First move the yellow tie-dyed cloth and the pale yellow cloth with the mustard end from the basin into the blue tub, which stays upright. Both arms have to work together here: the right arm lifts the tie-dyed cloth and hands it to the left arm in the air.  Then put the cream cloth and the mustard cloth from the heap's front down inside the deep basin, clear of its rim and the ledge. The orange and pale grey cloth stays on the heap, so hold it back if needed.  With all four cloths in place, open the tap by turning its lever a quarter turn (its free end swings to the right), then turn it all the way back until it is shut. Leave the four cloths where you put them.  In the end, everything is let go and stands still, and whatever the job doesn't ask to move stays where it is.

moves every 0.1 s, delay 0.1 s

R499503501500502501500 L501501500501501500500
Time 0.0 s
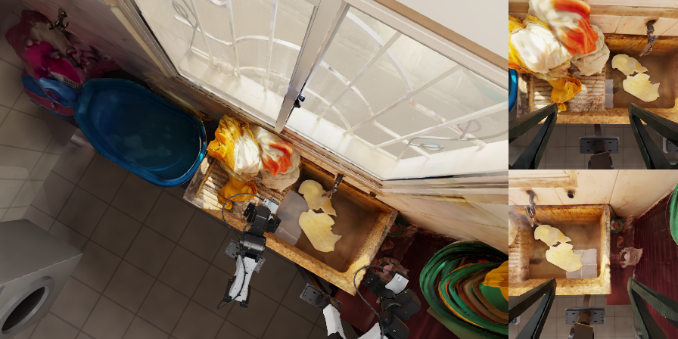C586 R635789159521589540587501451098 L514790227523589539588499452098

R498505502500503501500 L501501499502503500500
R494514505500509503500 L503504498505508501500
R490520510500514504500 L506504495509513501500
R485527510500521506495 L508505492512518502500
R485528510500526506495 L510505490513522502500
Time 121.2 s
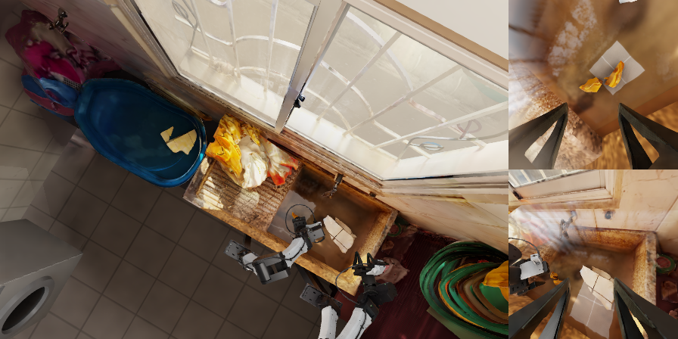C586 R630824175500555584597521486059 L562869203505597525524523406069

R498500503 L488454500501494489500
R499500503 L495465499501496490500
R494500510498503500500 L494466499501496490500
R489500518496505500500 L488465497500495491500
R487501522494508500500 L484459498501494490500
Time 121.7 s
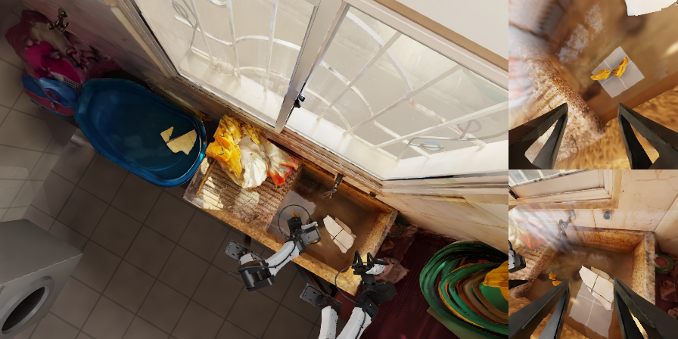C586 R629824176502556583597520485059 L554856204508596528532524408070

R493501515495509500500 L493465499501495490500
R494500519493512500493 L492467499501495490500
R491501526492514500493 L488466498501495491500
R488502533491516500500 L485458500502494489500
R495507522491516500500 L492465499501496490500
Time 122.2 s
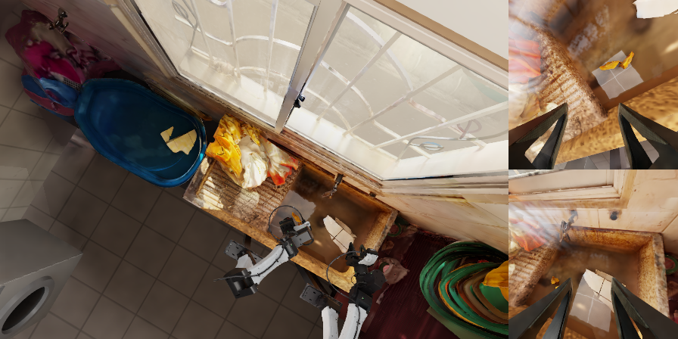C586 R621823186507561579596517479053 L545843205510595531541524412070

R497507522491518499495 L493465501502496490500
R494505526490518499495 L491462502502495489500
R488506531489518499500 L489453504503494487500
R495507521491516499500 L498457504504497487500
R495507521493517498500 L497459507505497487508
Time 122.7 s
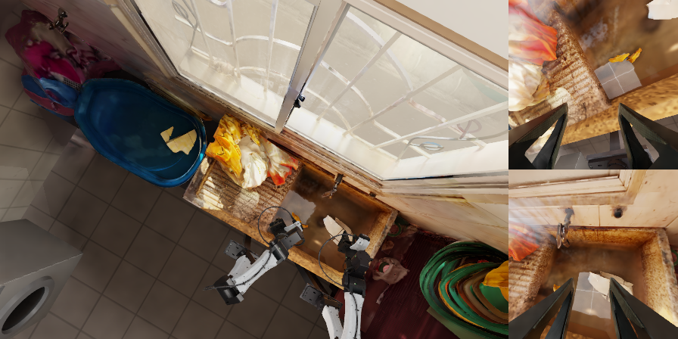C586 R615824199517570569592513464049 L535833206510594534550525417070

R492507525493517498500 L490462508504496488508
R485507533492516499500 L483458511505495487500
R492507522494514499500 L494463507505499487500
R492508522496514499493 L493466508506500488511
R489509525497513499493 L489468509505499489511
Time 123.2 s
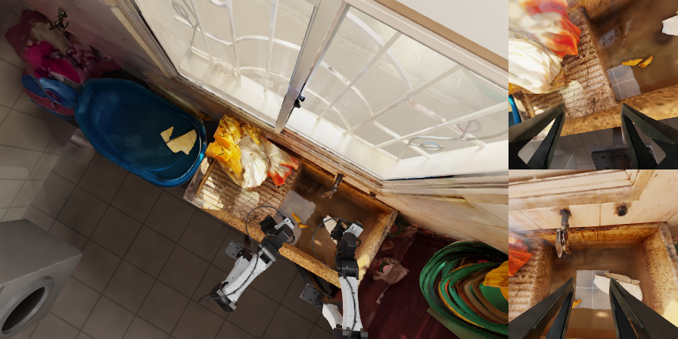C586 R609825210527575560586509450047 L524824211510591541562526426080

R483513533497513499500 L482464512506497488505
R488513523497511499500 L492467509506501489500
R488513523498511499500 L494468508506502489509
R487512527498512500500 L492469508506502490509
R483514531498511500500 L490467509507501489500
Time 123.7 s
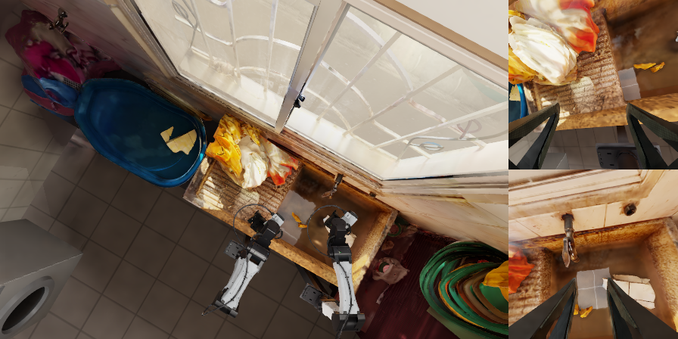C586 R603827221533577554580508440042 L513819216509589545571526435094

R486515523498509499500 L497469507507503490500
R489514518498509499500 L505473504507505491500
R490511516499508499500 L510477502506506492500
R490511516499507498500 L511478501506506492500
R491513512498506498500 L511478501506506492500
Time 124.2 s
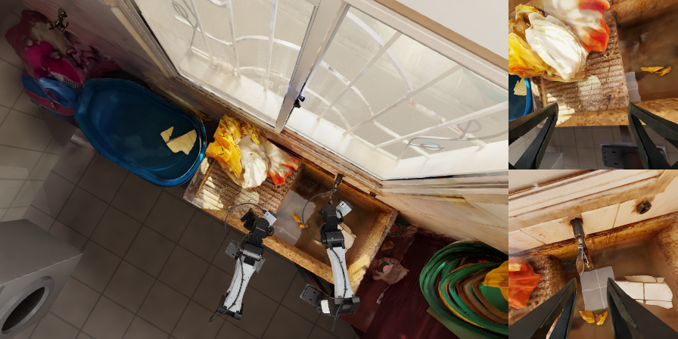C586 R598829232536578551574509433042 L507815219509587548575526439096

R492513509497505498500 L511477501506505492500
R493513507497505498500 L512477501506505492500
R494512507498504498500 L512478501506505492500
R493512507498503498495 L512479501505505492500
R493513506497503497495 L513479501505505492500
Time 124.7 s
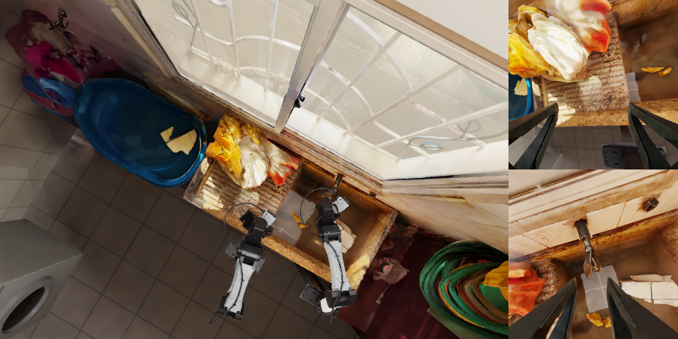C586 R596830236538578549571510430041 L506815219509587548575526439096

R493513505497503497500 L514479500505506492500
R494513503497503497500 L514480500505506493500
R496512500497502497500 L513481500505505493500
R498511499497502497500 L511484500504505494500
R498511498497501497500 L509490499503504496500
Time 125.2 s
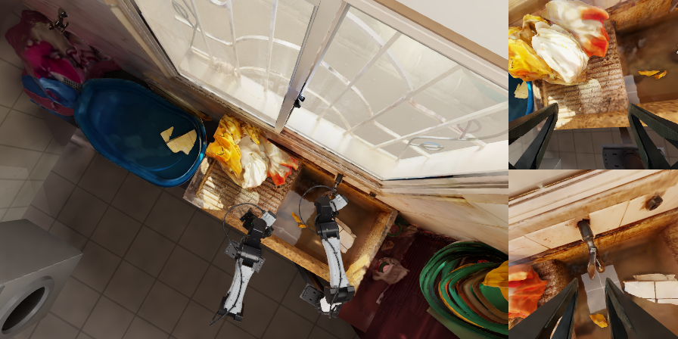C586 R595830238539578549569510429038 L507811219514585550575525438096

R497511499497501497500 L506495499501502498500
R498512498497501497500 L503499500
R498510499497501498500
R499507499
R500502500
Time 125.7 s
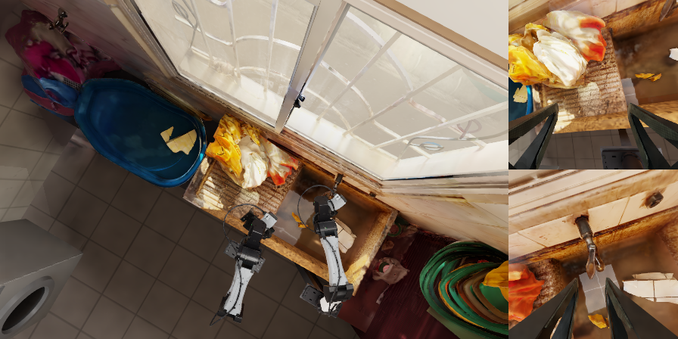C586 R594833238540579546569507428038 L509809219517584551574524437096

hold
hold
hold
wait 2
R501501501
R502503503
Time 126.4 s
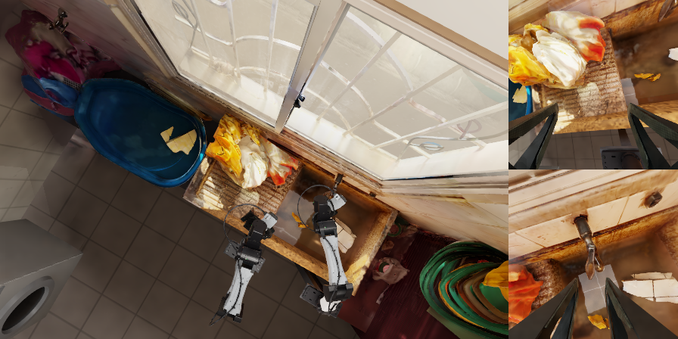C586 R594833238541579546568507427038 L509810219517584551574523437096

R509507509
R515512515
R513511512
R515512512
R516510512
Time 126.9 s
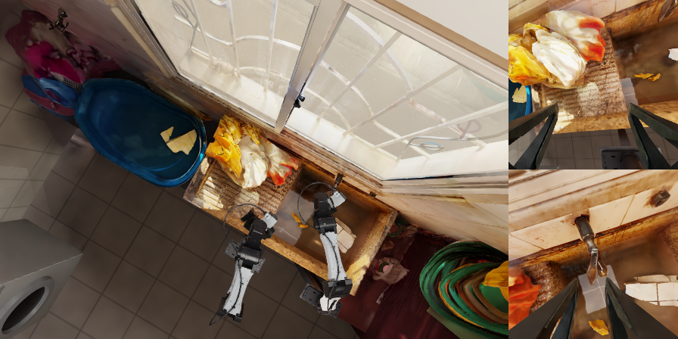C586 R595836241542579545568506427038 L509810219517584551574523437096

R515510514
R514511511
R512510509
R510508508
R510507508
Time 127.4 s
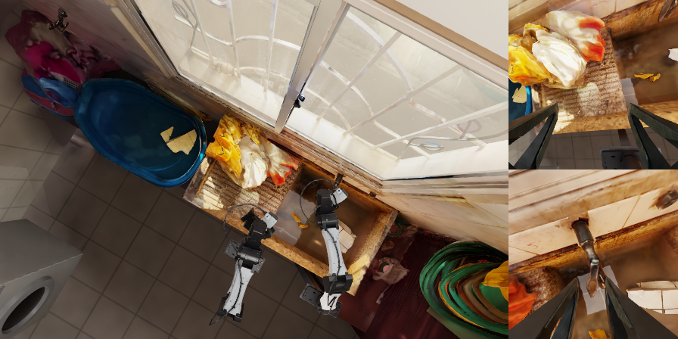C586 R599840245542579545568506427038 L509810219517584551574523437096

R510507507
R509507506
R508506505
R508506505
R507504505
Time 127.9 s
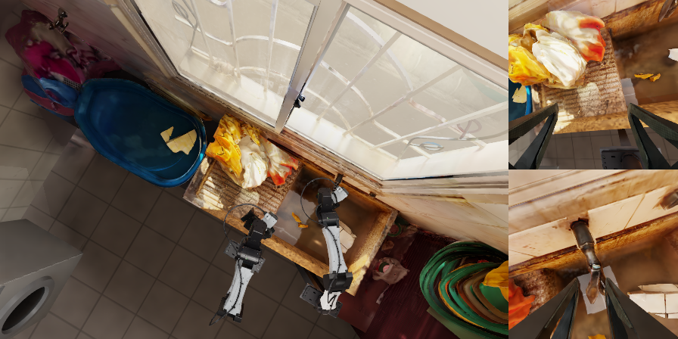C586 R600842246542579545568506427038 L509810219517584551574523437096

R507503504
R507502503
R507502503
R507502503
R507502503
R505502502
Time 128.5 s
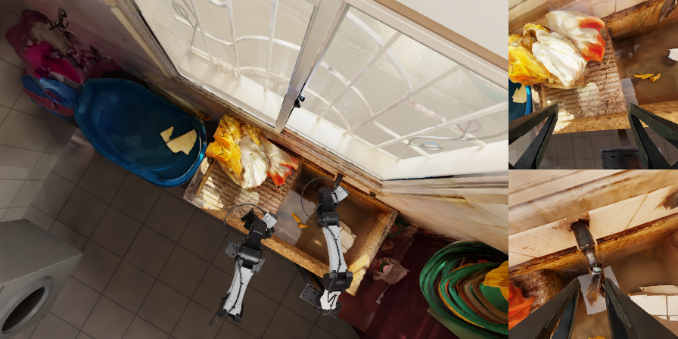C586 R601842247541579546568506427038 L509810219517584551574523437096

R502502501
hold
hold
hold
hold
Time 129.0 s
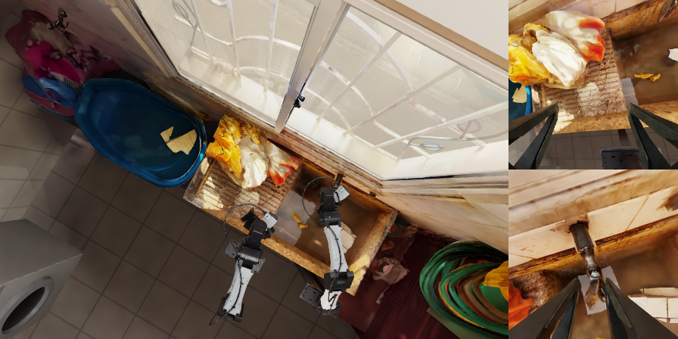C586 R602843247540579546569507428038 L509810219517584551574523437096

R500500500500500500462
R500500500500500500462
R499499501501499500484
R498500501501499500483
R498500501501499500483
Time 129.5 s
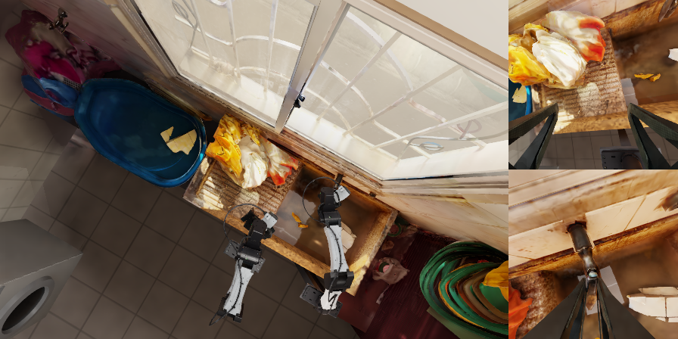C586 R602843247541579545568506427017 L509810219517584551574523437096

R499500500500493499490
R499501500500487498490
R499501499499481497490
R499501499499477497490
R499501499498475497490
R498501498498474497490
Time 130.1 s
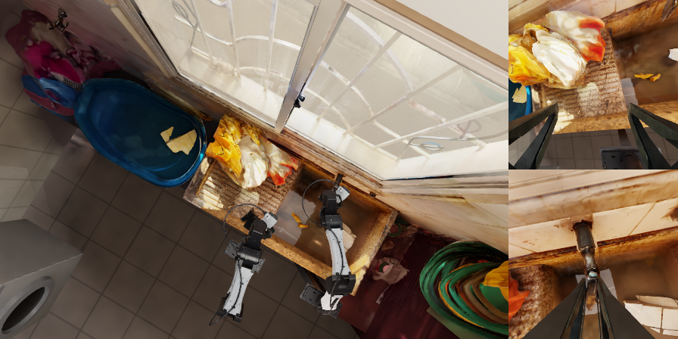C586 R603843246536578552579504439018 L509810219517584551574523437096

R499501498498473497490
R499501498498472497490
R499501498498471497490
R499501498498471497490
R498501498498471497490
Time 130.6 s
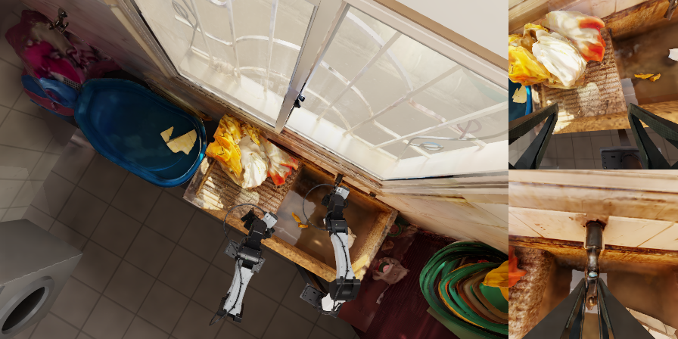C586 R604843246523578559593500464018 L509810219517584551574523437096

R498501498498471497490
R498501498499471497490
R498501498499471497490
R498501498500471498490
R498501498500471498490
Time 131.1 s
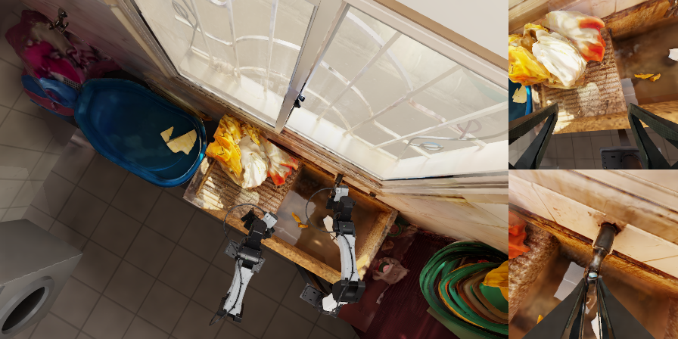C586 R605843246506579561600495496018 L509810219517584551574523437096

R497501499500471498490
R497500499499472498490
R497500499499472498490
R497500499499472499490
R497500499500473499490
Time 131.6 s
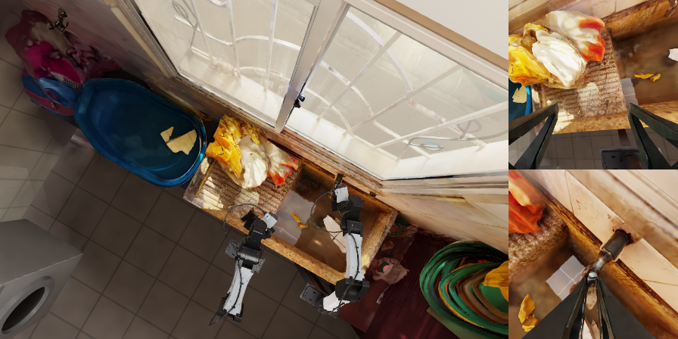C586 R606843246489580559595491530018 L509810219517584551574523437096

R497500499500473499490
R497500499500474499490
R497500499500474500490
R497500499500475500490
R497500499500476500490
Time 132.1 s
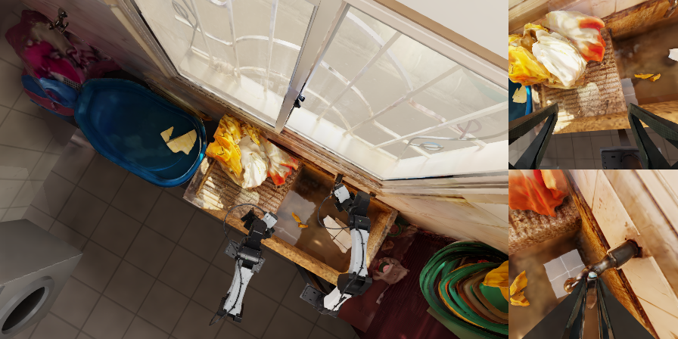C586 R606842247474582551580489559017 L509810219517584551574523437096

R497500499500477500490
R497500499500478500490
R496500499502483501490
R497500499503487500490
R497500499504489499490
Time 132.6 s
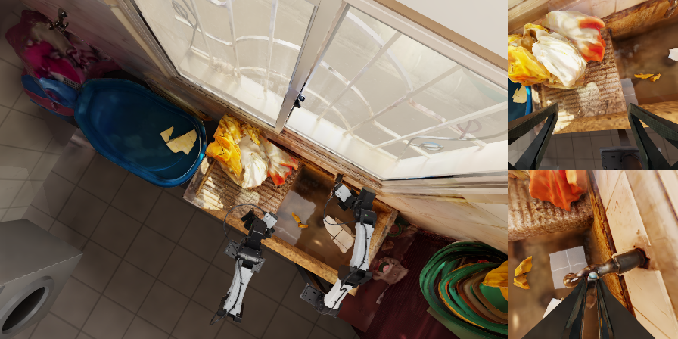C586 R607842247464583542568492573018 L509810219517584551574523437096

R497500499503490498490
R497500499503491498490
R497500499503491498490
R497500499503491497490
R497500499503492497490
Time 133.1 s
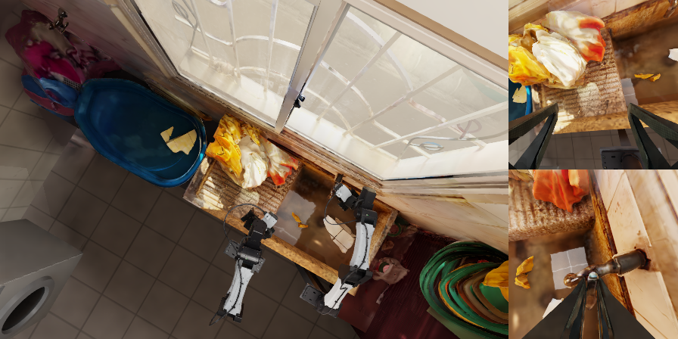C586 R607842247462583542567493574018 L509810219517584551574523437096

R498500499503492497490
R498500499503492497490
R497500499503493497490
R498500499503493496490
R499500498503494496490
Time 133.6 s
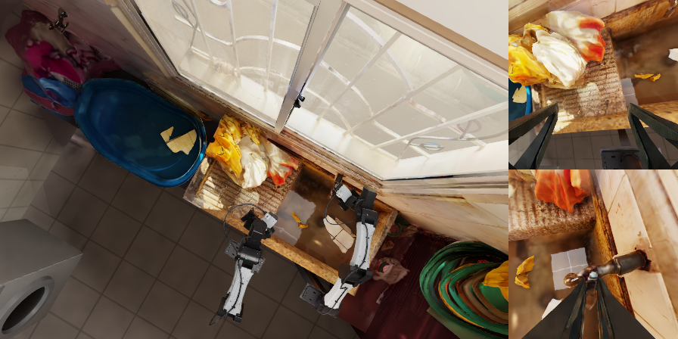C586 R607842247461582542566493575018 L509810219517584551574523437096

R500500498503495496490
R501500498502495496490
R501501498502495496490
R501501498502496496490
R501501498501497496490
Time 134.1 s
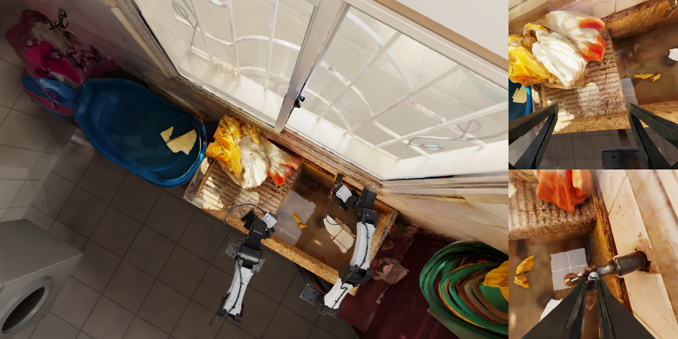C586 R607842247460581542564492576018 L509810219517584551574523437096

R501501498501497496490
R501501498500498497490
R501501498500498497490
R500500498500504498490
R500501498500510499490
R499501498499517501490
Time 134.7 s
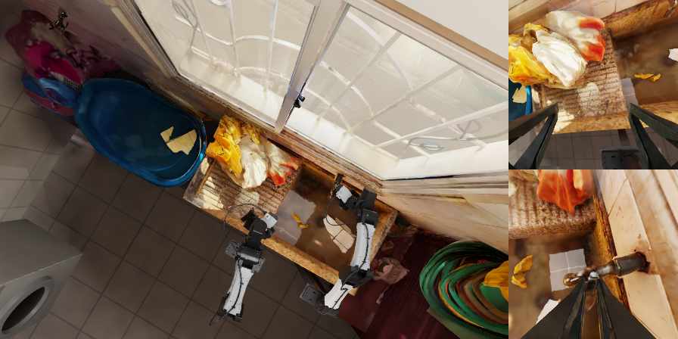C586 R607842247460581544564490576019 L509810219517584551574523437096

R499501497497523504490
R498501497495527507490
R498501497493531510490
R497501497492534513490
R497502497492537515490
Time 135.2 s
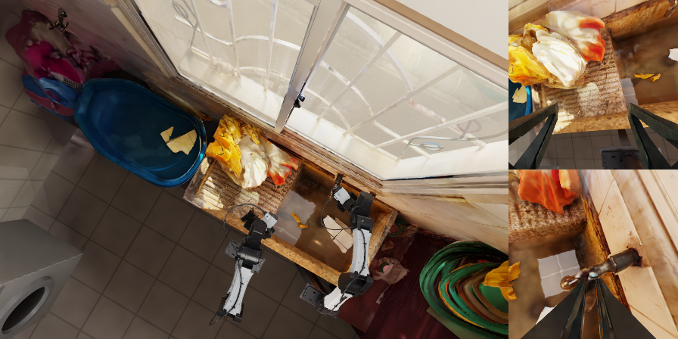C586 R607842247471579554573481566018 L509810219517584551574523437096

R496502497493539517490
R496502497493541518490
R496502497493542519490
R496502497494543520490
R496501498495544521490
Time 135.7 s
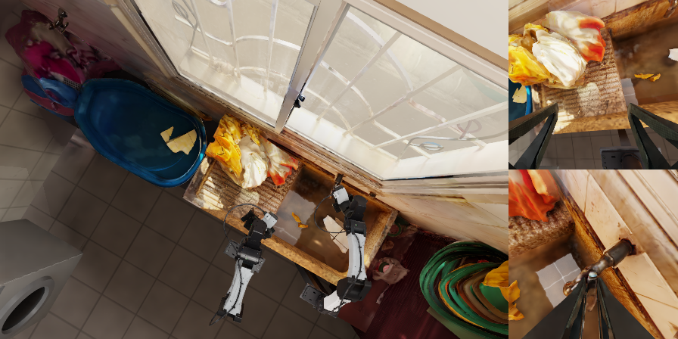C586 R606842246484578561588483545017 L509810219517584551574523437096

R496501498496545522490
R496501498497546523490
R496501499499546523490
R496501499500546524490
R496501499502546524490
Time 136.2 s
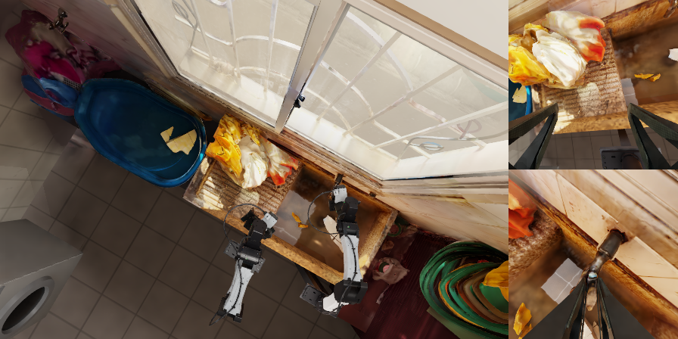C586 R605842246501578563598487515017 L509810219517584551574523437096

R496501500503546524490
R497501500504546524490
R497501501505545524490
R497501501506546524490
R497500502507546524490
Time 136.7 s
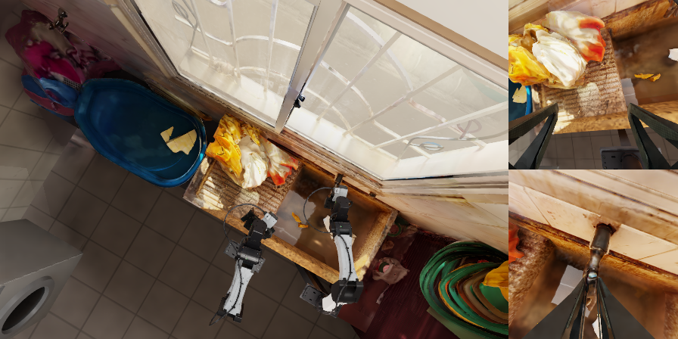C586 R604842246517577561598492482017 L509810219517584551574523437096

R498499503508546524490
R498499504509546524490
R498499504511546523490
R498499504512546523490
R499499504513546522490
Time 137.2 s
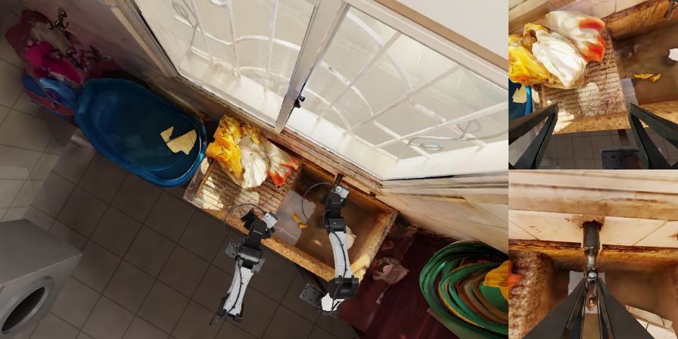C586 R604842246531578555588498453017 L509810219517584551574523437096

R499499505514546521490
R499499505514545521490
R500499505515545520490
R500499505516544519490
R500499505516538517490
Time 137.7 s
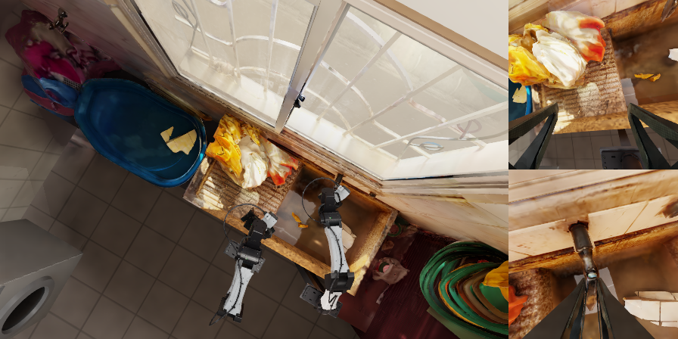C586 R603842247542579545571503430017 L509810219517584551574523437096

R500499505516532515490
R501500504515527514490
R501500503514525514490
R501500503513524513490
R501500503513523513490
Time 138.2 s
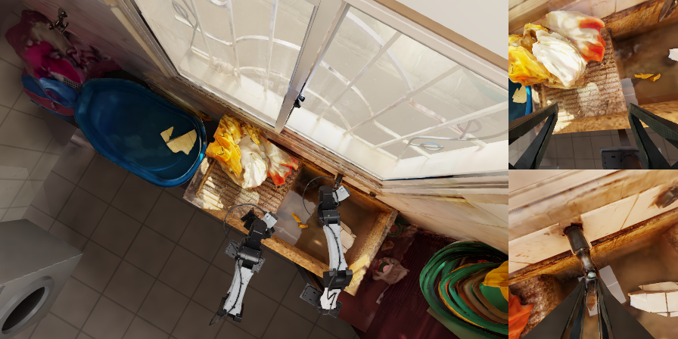C586 R603842247544579542563506423017 L509810219517584551574523437096

R501500503513522513490
R501500503513522512490
R500500503513520511490
R500500503512519511490
R500501502511517510490
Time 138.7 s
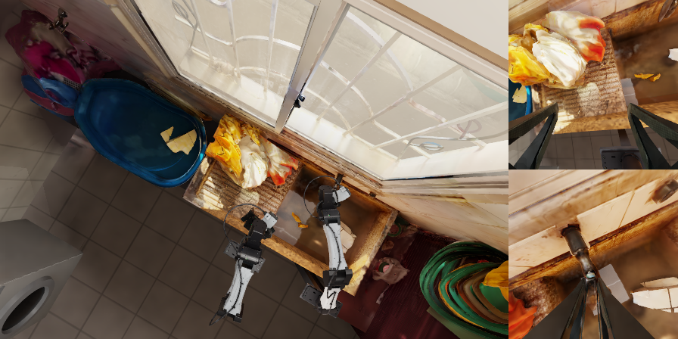C586 R603842247545579541558509419017 L509810219517584551574523437096

R500501503510516509490
R500501503509514508490
R500501503509513508490
R499501503508511507490
R498501502507509506490
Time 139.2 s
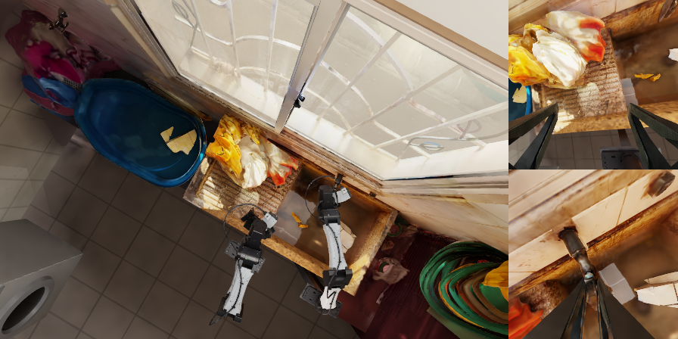C586 R603842247545579541552514416017 L509810219517584551574523437096

R498501502506508505490
R499501502506507505490
R499501502505506505524
R499501502505505504524
R499501501501500502518
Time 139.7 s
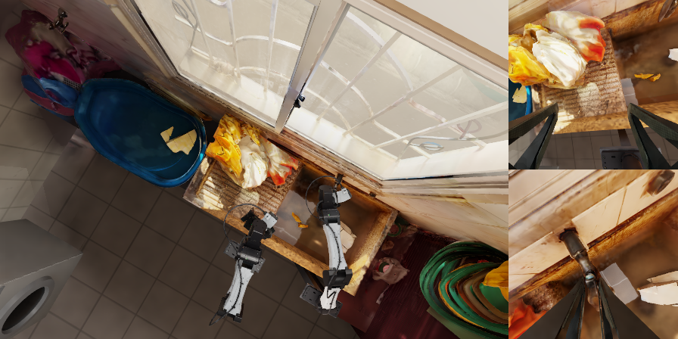C586 R603842248545578543549518415030 L509810219517584551574523437096

R500504494494493497500
R499502493491488494500
R498501491489484492500
R495494486489485492500
R492486482490487493500
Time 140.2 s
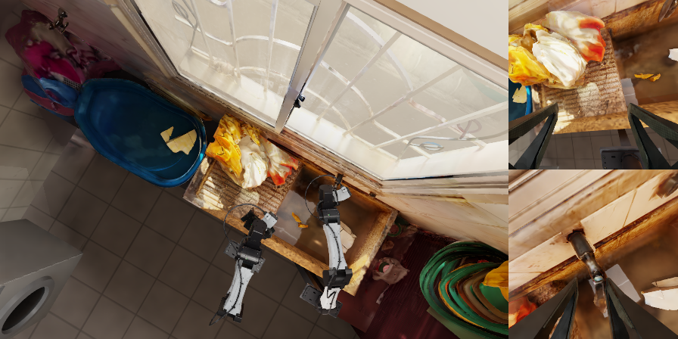C586 R602842249544578545555516418039 L509810219517584551574523437096

R487473475493491495500
R481461470495492497500
R477447463499493498516
R477441459501493499516
R480445455501493500519
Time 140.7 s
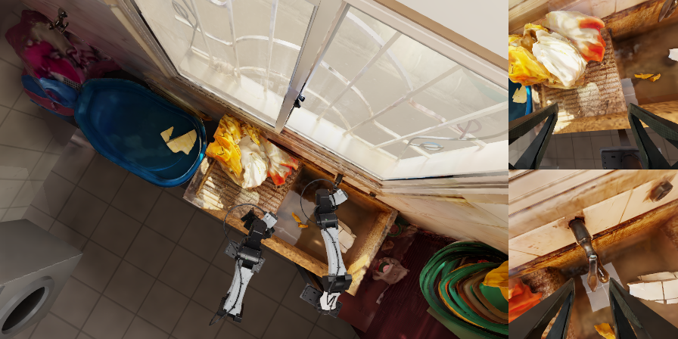C586 R597836242542580543563509423051 L509810219517584551574523437096

R482453456500494501512
R487468464498495500508
R491479473498496500500
R495489480498497500500
R497493482497498500500
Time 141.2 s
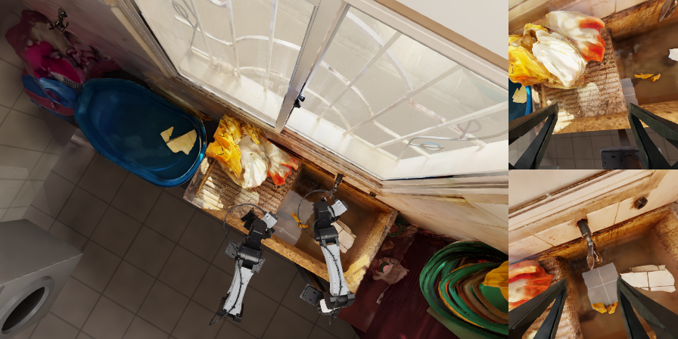C586 R591823232539579547567511426069 L509810219517584551574523437096

R498491484
R498490485
R498489486
R498489486
R498489489
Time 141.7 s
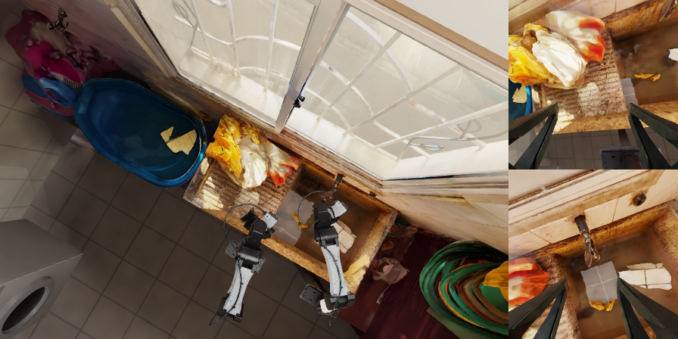C586 R591823230538580545567510426069 L509810219517584551574523437096

R499492493
R500498496
R500503498
R500504499
R500502500
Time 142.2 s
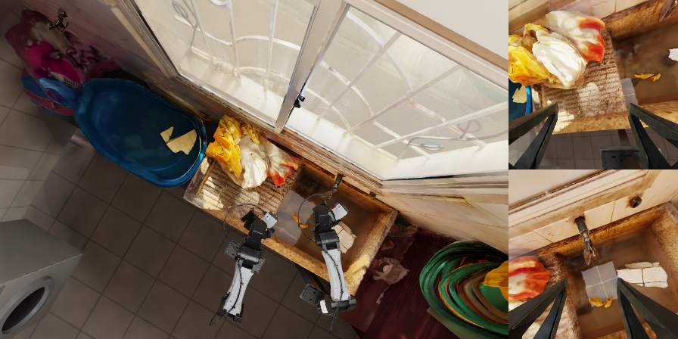C586 R591820228538580546567510427069 L509810219517584551574523437096

hold
hold
hold
hold
hold
